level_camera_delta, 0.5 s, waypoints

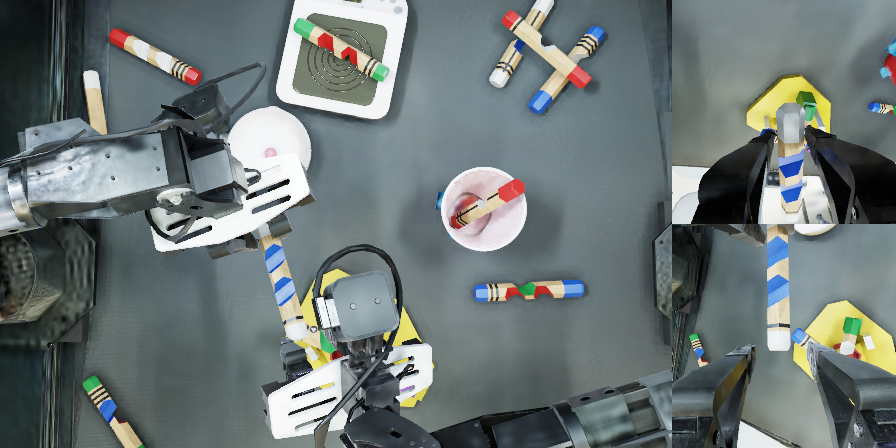R -62 629 -70, -46 81 37, 89 41 22, 38. L -111 668 34, 15 98 -15, 93 -9 34, 21. Camera 863, -5 100 7, 100 6 0

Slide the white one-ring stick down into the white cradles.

R491518506501500499501 L500500500500500500479
